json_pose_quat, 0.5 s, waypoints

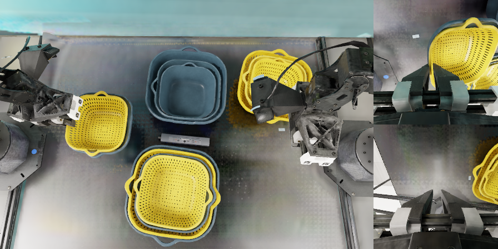R -2 -217 211, -25 0 -97, 97 -7 -25, 14. L 56 275 120, -4 -28 -96, -4 -96 28, 4. Camera -129 12 716, 29 -2 -96, 2 -100 3
{"right": {"position": [-0.002, -0.217, 0.211], "rotation": [0.087, -0.725, -0.677, 0.092], "gripper": 0.014}, "left": {"position": [0.056, 0.275, 0.120], "rotation": [0.142, 0.990, -0.021, -0.016], "gripper": 0.004}}

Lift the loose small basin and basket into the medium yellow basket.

{"right": {"position": [-0.003, -0.217, 0.211]}, "left": {"position": [0.038, 0.228, 0.175], "rotation": [0.136, 0.990, -0.026, -0.015], "gripper": 0.000}}
